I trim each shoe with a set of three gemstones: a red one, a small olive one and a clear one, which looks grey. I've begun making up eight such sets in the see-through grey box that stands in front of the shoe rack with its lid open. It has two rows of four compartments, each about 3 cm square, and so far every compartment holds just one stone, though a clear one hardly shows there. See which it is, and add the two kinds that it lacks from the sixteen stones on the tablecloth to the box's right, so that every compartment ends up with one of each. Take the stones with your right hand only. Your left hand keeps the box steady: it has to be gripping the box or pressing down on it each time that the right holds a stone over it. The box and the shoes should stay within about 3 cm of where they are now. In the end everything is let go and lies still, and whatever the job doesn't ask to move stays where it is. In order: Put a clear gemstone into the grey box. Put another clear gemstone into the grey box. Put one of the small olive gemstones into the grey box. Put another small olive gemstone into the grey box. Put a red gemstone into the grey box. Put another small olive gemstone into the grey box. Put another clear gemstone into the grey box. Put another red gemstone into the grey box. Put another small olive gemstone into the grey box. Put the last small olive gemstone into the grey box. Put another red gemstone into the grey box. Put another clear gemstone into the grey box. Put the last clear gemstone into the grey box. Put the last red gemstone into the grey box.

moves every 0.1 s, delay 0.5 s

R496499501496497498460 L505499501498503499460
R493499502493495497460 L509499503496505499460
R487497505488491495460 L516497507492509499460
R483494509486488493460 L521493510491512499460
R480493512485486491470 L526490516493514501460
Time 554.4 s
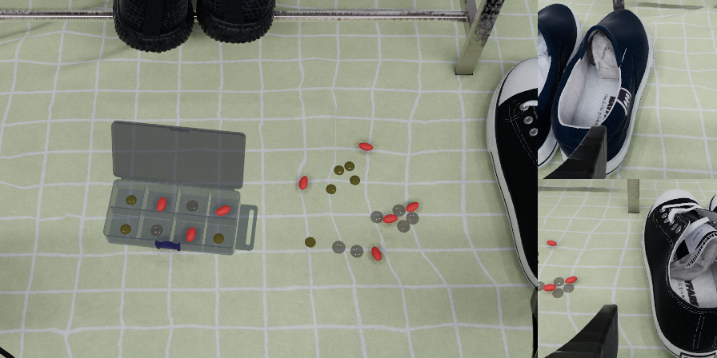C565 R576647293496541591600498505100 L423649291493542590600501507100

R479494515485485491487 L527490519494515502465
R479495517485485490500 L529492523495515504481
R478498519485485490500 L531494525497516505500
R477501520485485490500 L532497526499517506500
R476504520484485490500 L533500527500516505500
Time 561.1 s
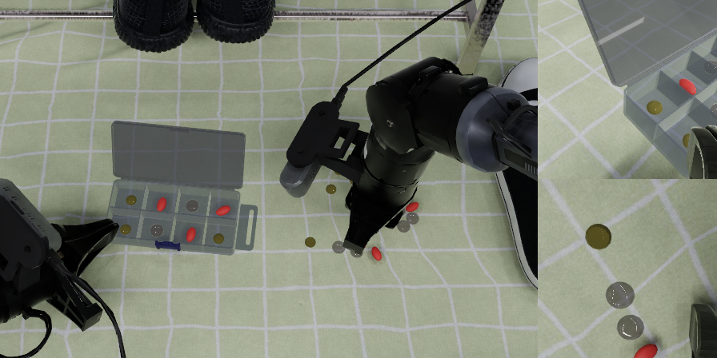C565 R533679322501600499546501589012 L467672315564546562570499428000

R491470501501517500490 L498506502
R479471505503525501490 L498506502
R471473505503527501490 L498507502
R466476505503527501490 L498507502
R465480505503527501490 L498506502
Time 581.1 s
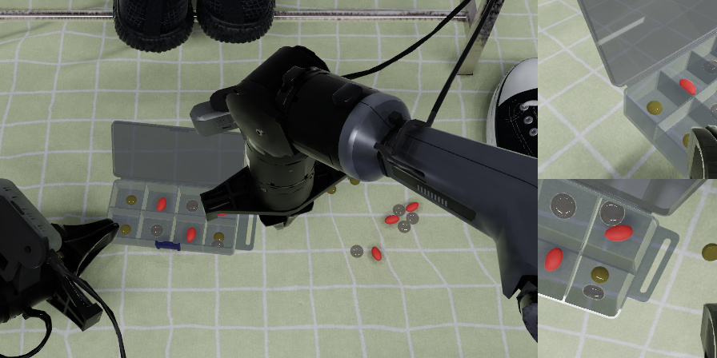C565 R509669318503600498596498529007 L467672315564546562570499428000

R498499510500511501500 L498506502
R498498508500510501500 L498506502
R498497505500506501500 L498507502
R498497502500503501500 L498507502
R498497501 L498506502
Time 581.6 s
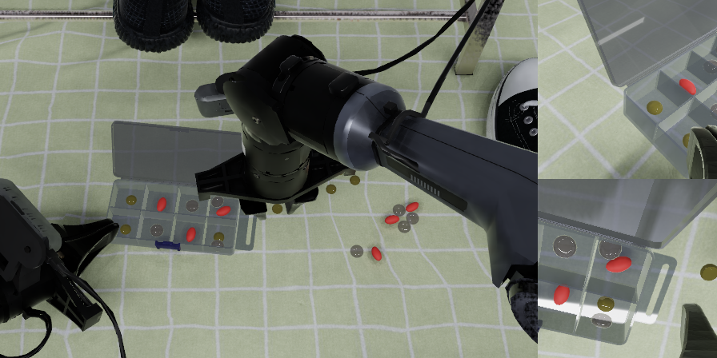C565 R508670321501600499599499516021 L467672315564546562570499428000

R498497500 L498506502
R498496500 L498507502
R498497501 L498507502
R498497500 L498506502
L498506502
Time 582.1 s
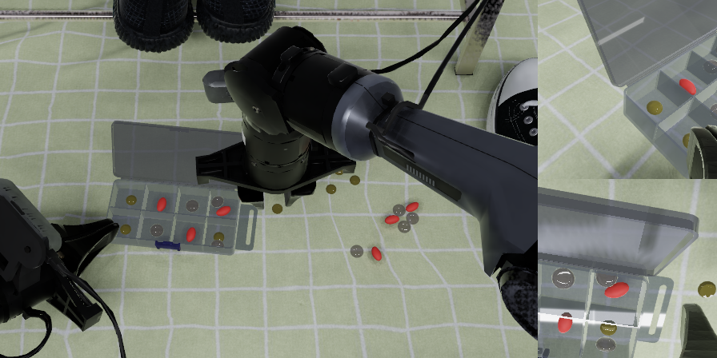C565 R508671323501600500600499509021 L467672315564546562570499428000

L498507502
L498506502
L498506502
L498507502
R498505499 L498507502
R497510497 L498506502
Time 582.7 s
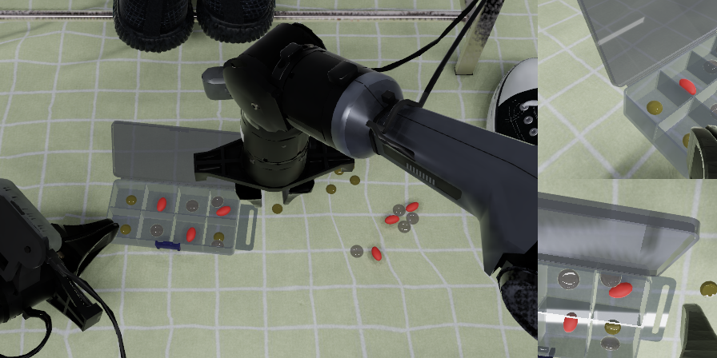C565 R507670323500600499600500508021 L467672315564546562570499428000

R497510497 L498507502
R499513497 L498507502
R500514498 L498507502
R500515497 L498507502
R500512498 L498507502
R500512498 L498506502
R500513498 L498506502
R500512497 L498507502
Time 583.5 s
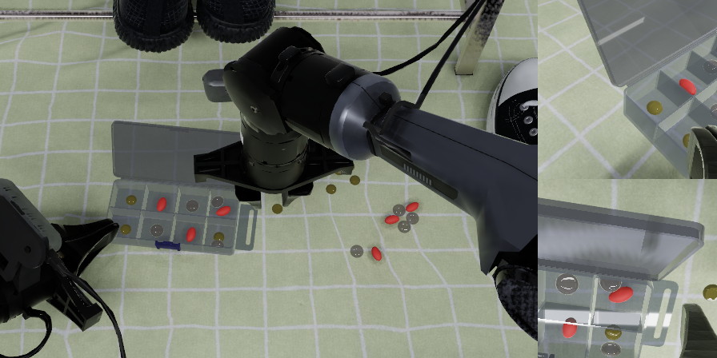C565 R507672323500600499600500507021 L467672315564546562570499428000

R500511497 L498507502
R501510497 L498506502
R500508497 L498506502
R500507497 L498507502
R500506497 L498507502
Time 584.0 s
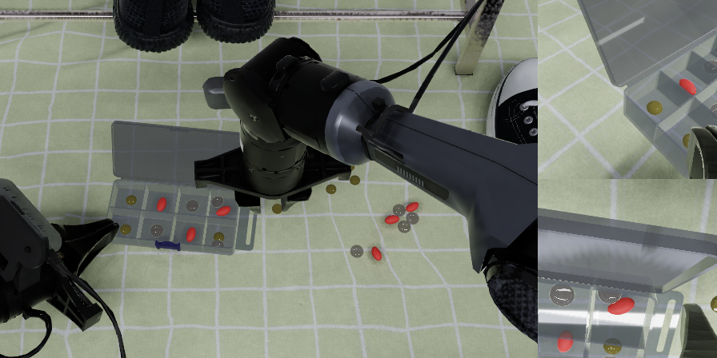C565 R507675323500600499600500507021 L467672315564546562570499428000

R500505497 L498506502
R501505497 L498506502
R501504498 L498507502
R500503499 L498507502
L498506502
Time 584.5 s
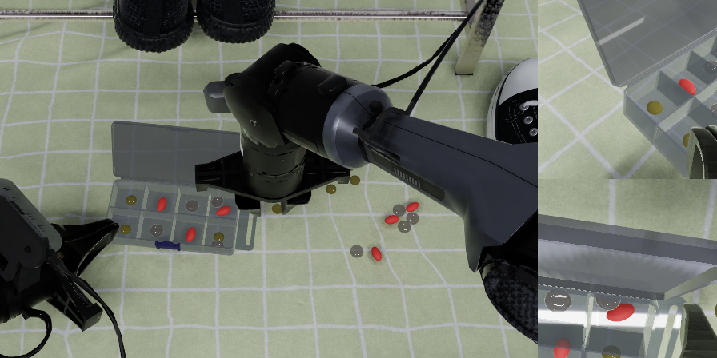C565 R507676323500600499600500507021 L467672315564546562570499428000

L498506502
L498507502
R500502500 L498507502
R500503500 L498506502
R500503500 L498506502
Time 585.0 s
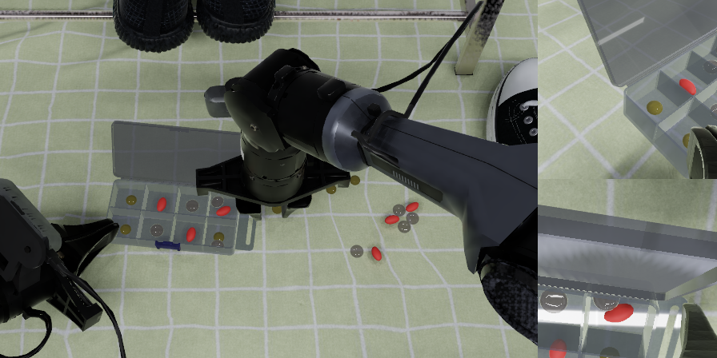C565 R507677323500600499600500507021 L467672315564546562570499428000

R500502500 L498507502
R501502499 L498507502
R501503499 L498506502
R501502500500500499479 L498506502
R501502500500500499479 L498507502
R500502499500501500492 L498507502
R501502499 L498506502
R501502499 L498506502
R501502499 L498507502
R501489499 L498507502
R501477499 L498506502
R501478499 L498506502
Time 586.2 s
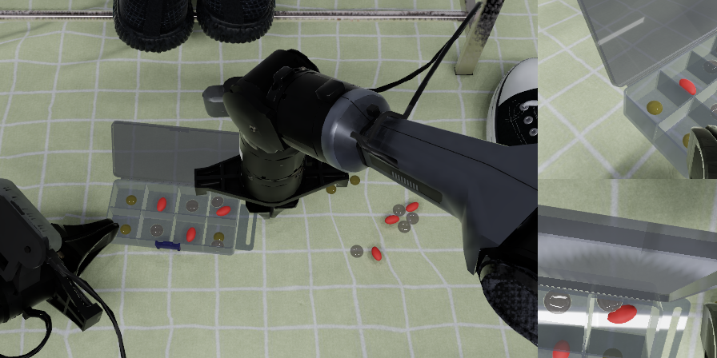C565 R507677323500600500600500507000 L467672315564546562570499428000

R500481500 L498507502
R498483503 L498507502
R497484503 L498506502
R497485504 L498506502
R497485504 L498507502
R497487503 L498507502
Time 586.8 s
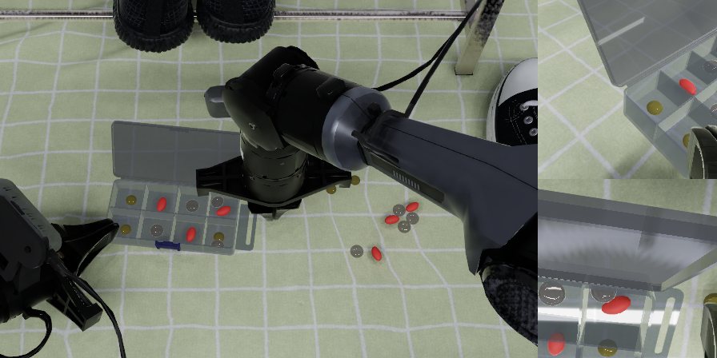C565 R508676322502600498600498507000 L467672315564546562570499428000

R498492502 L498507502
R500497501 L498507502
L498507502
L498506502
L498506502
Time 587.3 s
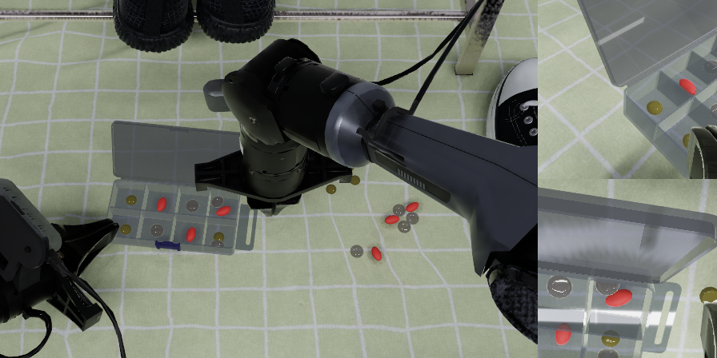C565 R507673323500600499600500507000 L467672315564546562570499428000

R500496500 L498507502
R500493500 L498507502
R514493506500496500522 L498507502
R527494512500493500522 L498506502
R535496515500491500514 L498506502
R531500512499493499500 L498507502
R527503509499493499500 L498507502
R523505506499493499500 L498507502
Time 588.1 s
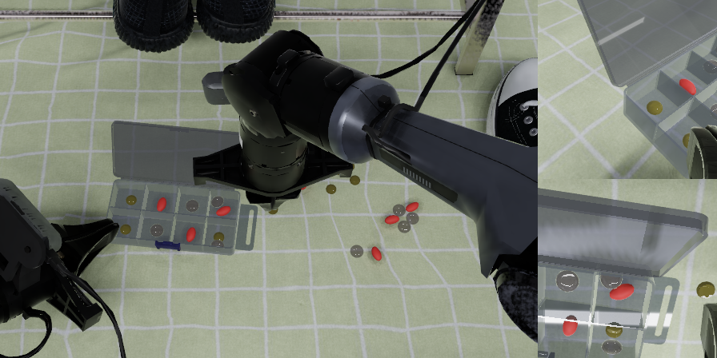C565 R507670323500600500600500507007 L467672315564546562570499428000

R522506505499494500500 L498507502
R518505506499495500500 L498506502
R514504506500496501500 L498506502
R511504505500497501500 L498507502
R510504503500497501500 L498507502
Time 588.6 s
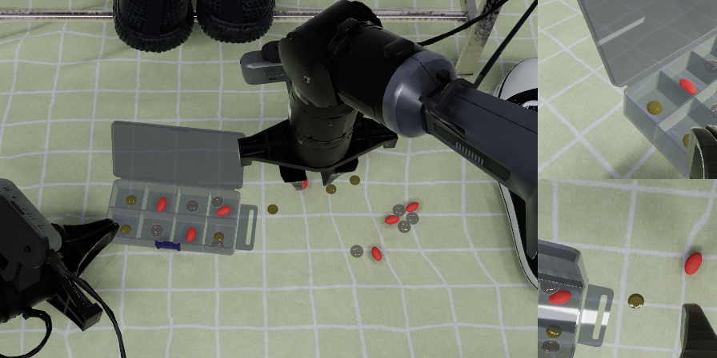C565 R519668328501600499599499517021 L467672315564546562570499428000

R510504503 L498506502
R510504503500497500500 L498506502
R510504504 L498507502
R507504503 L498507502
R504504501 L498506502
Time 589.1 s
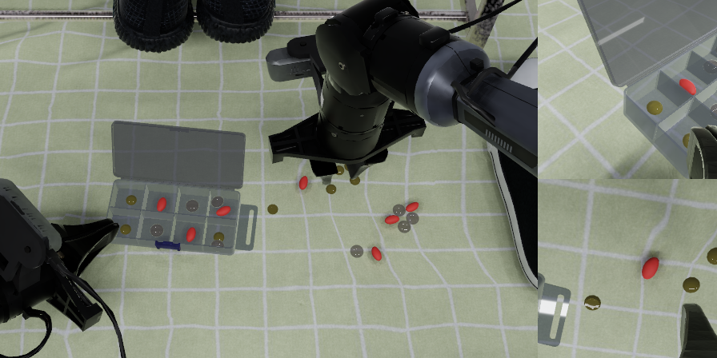C565 R525669330501600499598500521021 L467672315564546562570499428000

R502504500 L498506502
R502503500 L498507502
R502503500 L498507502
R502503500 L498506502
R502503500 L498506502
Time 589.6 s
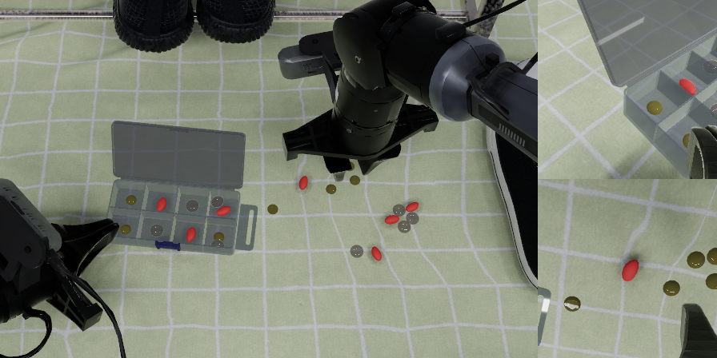C565 R527669331501600498597500523021 L467672315564546562570499428000

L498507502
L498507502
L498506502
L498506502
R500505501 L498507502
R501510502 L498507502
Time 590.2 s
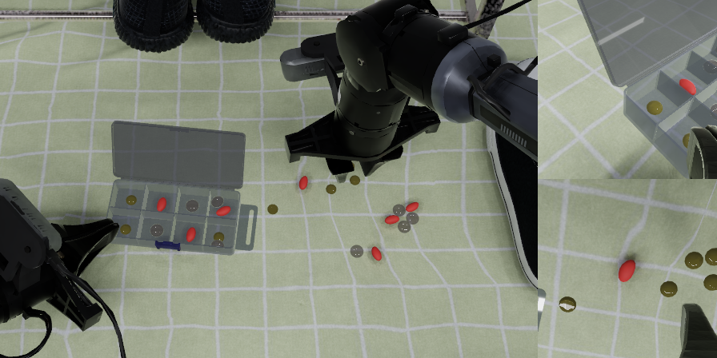C565 R528670331501600499597500524021 L467672315564546562570499428000

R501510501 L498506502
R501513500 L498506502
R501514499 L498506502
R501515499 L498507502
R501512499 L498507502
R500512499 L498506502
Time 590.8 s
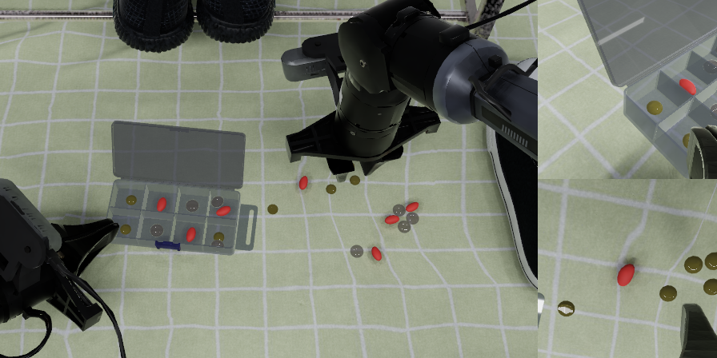C565 R528671332500600500597500524021 L467672315564546562570499428000

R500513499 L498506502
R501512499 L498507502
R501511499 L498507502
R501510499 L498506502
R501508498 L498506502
